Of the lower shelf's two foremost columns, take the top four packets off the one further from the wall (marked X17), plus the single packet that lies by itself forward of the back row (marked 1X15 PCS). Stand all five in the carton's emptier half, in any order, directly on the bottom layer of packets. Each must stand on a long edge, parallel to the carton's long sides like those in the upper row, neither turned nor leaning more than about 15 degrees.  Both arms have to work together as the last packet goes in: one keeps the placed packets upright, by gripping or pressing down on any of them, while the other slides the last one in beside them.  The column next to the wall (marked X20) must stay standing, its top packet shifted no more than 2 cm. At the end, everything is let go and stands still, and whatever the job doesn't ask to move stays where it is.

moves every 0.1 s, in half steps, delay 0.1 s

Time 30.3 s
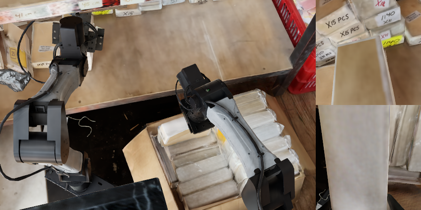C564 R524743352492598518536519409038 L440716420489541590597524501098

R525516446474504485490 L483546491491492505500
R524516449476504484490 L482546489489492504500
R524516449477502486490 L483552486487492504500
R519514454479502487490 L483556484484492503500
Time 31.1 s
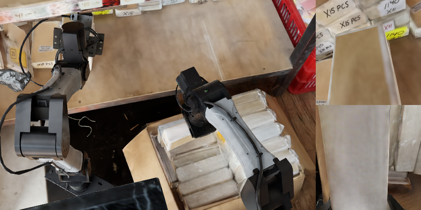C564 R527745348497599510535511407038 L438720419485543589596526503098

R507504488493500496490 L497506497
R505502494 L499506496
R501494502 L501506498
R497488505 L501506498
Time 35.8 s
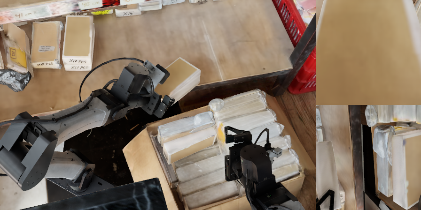C564 R548732334478552582508585448097 L504735371559566546570487430093

R492438576542502514500 L603418414498520471490
R495448552530500510500 L593410436499514471490
R498440528528500508500 L571404478507504469490
R499442523525500507500 L557400508513498469490
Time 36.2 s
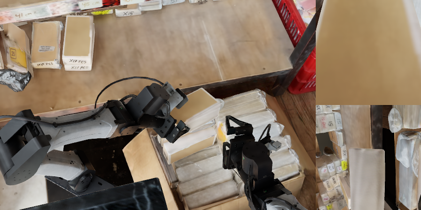C564 R548730342478541589503591459097 L515737351564571528558478422093

R500450521521500506500 L547404523516494470490
R500454519520500504500 L544404526518496469490
R501460516518500503500 L544404526518498469490
R499470511513498502500 L545404524518498469490
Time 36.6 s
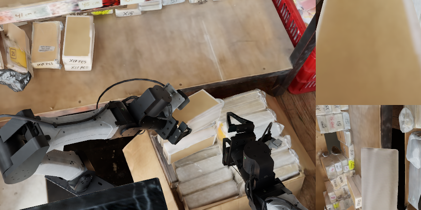C564 R548727343478536591500593464097 L516737352564571529560477424093

R498480507509498501500 L542408523518500471490
R497488503 L535424519515500474490
R496494501 L527446513513500481490
L516472505507502489490
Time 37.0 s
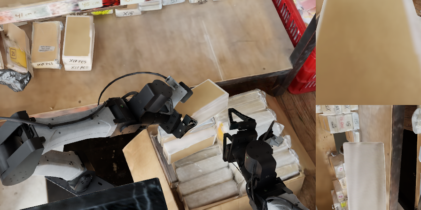C564 R548724345478532592500595468097 L520727354571562534559476423093

L509490501
R498502499 L502496501
hold
hold
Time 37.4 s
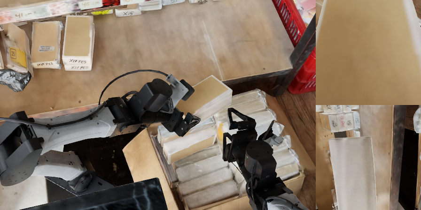C564 R548724345477531592500595468097 L521726355572561534558476422093

hold
hold
hold
hold
hold
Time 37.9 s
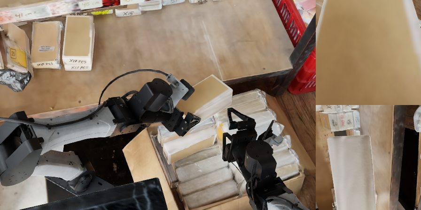C564 R548724345477531592500595468097 L521725355572560535558476422093

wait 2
R491502505500492500500
R479502513501482502500
R460502527503468503500
R442506537503454503500
R431508542504448505500
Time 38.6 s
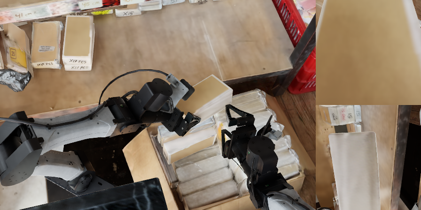C564 R546723348469531590501595468097 L521725355572560535558476422093

R426502544506446506500
R432504538506456506500
R441508533504466507500
R461510516504478505500
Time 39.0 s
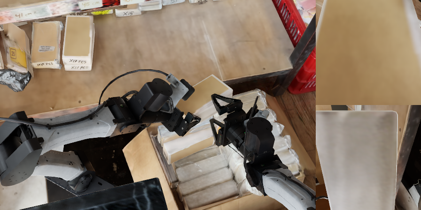C564 R537724356450529582505595469097 L521725355572560535558476422093

R477506507503486503500
R487504500502492501483
R492502500502496501483
R494504502502498501490
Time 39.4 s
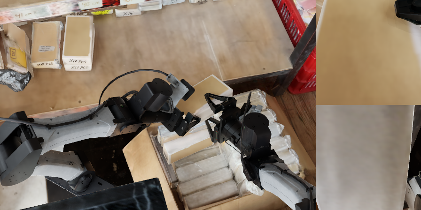C564 R534725357444528578505595470086 L521725355572560535558476422093

R496504501
R496506501
R498506499
R499504498500500500460
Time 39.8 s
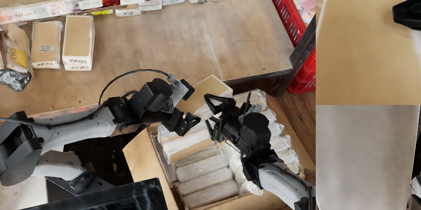C564 R533725357443526578505596471081 L521725355572560535558476422093

R499502496499500498460
R501504496498500499470
R501504496498500499480
R499504496498500499480
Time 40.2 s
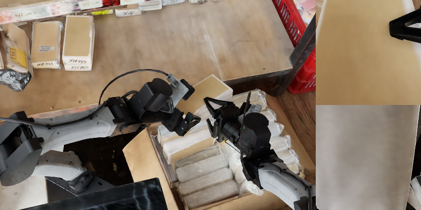C564 R533725357443526578505596471053 L521725355572560535558476422093

R499504496498500499480
R501504496 L500502500500500500514
R499502496 L500502500500500500507
R499504496 L499502498500500500506
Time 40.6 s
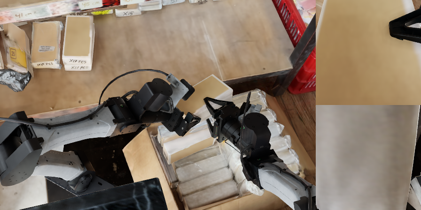C564 R533726357444529578506595469053 L522723356574557536557476422098

R500492500 L491520492495500506500
R499484502507500502490 L486528490492500509500
R499482502509500503490 L486528490493500511500
R499482502507500504490 L488508493492500509500
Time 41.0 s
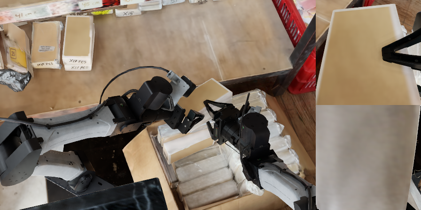C564 R533728357444531577506594467053 L522722356574556537557476422098

R499482502507500502490 L489488497492500509500
R499480504509500503490 L484464501494500508500
R499480504509500501490 L479442500495500506500
R499486504 L468432499497502505500
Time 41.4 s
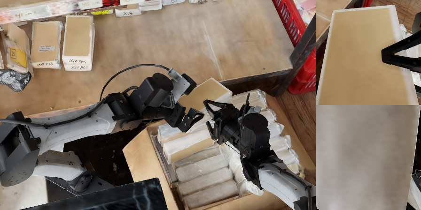C564 R533727356443529577506595468053 L523715356575555536556475421098

R499488502 L450450501493500512500
R498492494494502494490 L433502520492488523500
R500498485481504487490 L424542540494480529500
R500506473463506476490 L404568575500464534500
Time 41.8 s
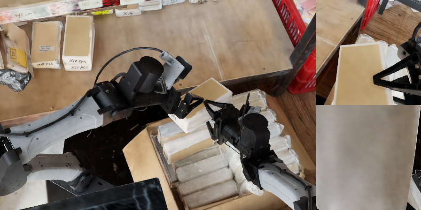C564 R534729356444533576508594465053 L518702361576551541558476422098

R499498463453508468490 L388572605507452536500
R495480456452508465490 L372576623512444538500
R497476451448508461490 L366582631512440540500
R505490442443510459490 L362584630512440540500
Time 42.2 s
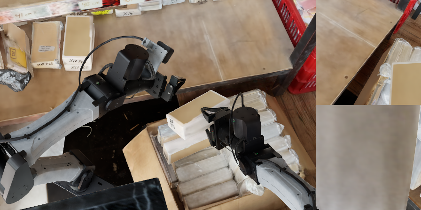C564 R532732352452555568518583447053 L505704376562552558574486434098

R515508433436510455490 L359582629512440538500
R520524423429512453490 L353580620511442536500
R523538418424512450490 L346574612509442535500
R526556413419514447490 L338572600506446534500
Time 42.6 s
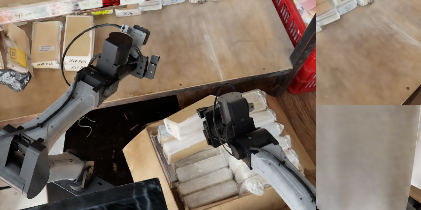C564 R529727348466577554531564429053 L483710398532552579592502461098

R532568400415516447490 L333570589502448533500
R538572392412518445490 L329572575497452532500
R541570389414518445490 L328574567495454531500
R544578403430516455490 L332578560492456530500
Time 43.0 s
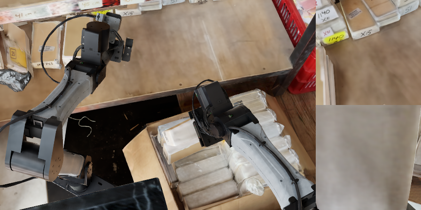C564 R527735344483594530538534414053 L459715413506550587598514485098

R548586412445514463490 L337580556492458528500
R551562420458512471490 L385590535492470521500
R548540431467510474490 L429594520495480516500
R543526437470508478490 L466572504495488512500
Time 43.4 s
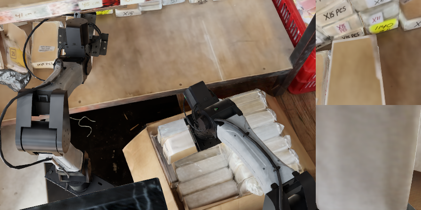C564 R527742340489598519538522410053 L441724422489549586597523499098

R543524437472508477490 L476564491492490509500
R541524437470508478490 L476552484489490505500
R541524437470508478490 L478550482487490506500
R538520440473506479490 L478558477483488505500
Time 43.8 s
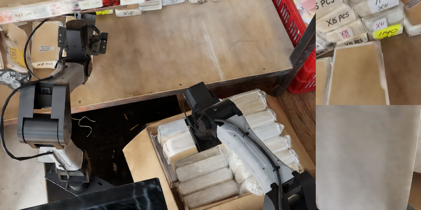C564 R528743340491598519536521409053 L441725424489545588597524500098

R534518441473504481490 L478560475483488505500
R530516447476502484490 L480556477482490503500
R525512453478500488490 L485540484486494502500
R521510460482500489490 L491520490492496500500
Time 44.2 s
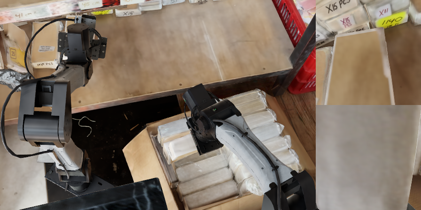C564 R530744337496599515535515408053 L439730422485550585597526502098

R517508468485500492490 L496512493
R513504475488500493490 L500512494
R509502483493500496490 L501510496
R507502488 L501506498
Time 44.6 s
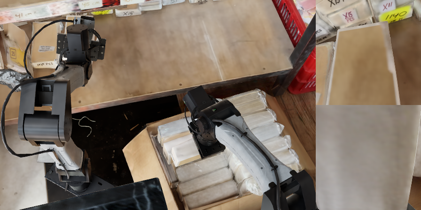C564 R532745334499600509536509407053 L438731421484551584596526503098

R503500495 L501504498
hold
R500496500
R498496501
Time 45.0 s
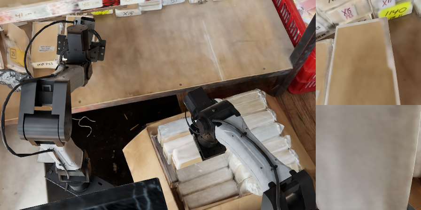C564 R532745333500600508536507407053 L438732421484552584596526502098

R498496501
R498496501
R498496501
R501496502
R501496502
R501496502
R499520502 L492512502502504499500
R497544505 L484526503502506499500
R497576509 L487536504502506501500
R492596521 L497534511504508501500
R486608529506500505490 L503512516509510501500
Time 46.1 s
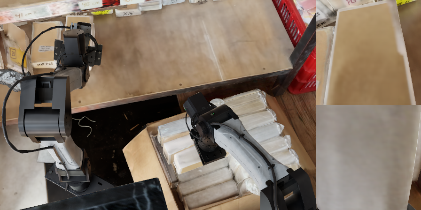C564 R534753331501600505536504407053 L434740419483556581597526502098

R485614532506500505490 L495494518511508501500
R487596531507500504490 L486482517513506502500
R488574529508500506490 L483482513511506503500
R489558526508500506490 L487494512509508489500
